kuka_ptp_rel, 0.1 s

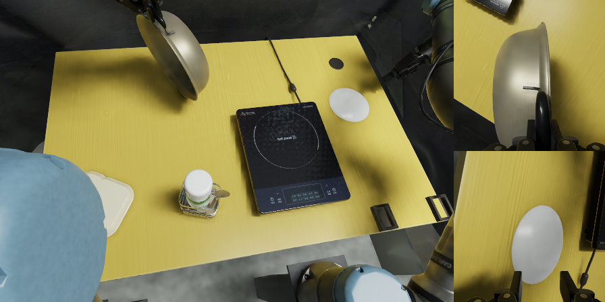R joints -124 -152 -34 -121 120 122, 584 -696 88, -19 71 -68, -18 66 73, 40. L joints -99 -111 -68 -83 83 141, 643 36 329, 8 -14 -99, -49 86 -16, 16. Camera 85 2 762, 41 -15 -90, -17 -98 9

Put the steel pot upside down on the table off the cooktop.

R: GRIP(39.7)
L: PTP_REL {A1 1.75, A2 2.21, A3 -3.68, A4 2.00, A5 -1.59, A6 1.56}
L: GRIP(0.0)
